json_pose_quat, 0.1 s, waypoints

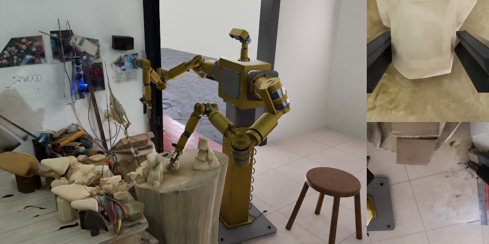R 437 -459 86, 3 1 -100, 2 -100 -1, 91. L 471 229 42, 25 -34 -91, -68 -73 8, 57. Camera 939 1677 841, -32 -88 -34, -94 34 0
{"right": {"position": [0.437, -0.459, 0.086], "rotation": [0.005, -1.000, -0.008, -0.014], "gripper": 0.091}, "left": {"position": [0.471, 0.229, 0.042], "rotation": [0.115, 0.913, -0.347, 0.182], "gripper": 0.057}}

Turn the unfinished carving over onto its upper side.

{"left": {"rotation": [0.112, 0.914, -0.345, 0.179], "gripper": 0.016}}
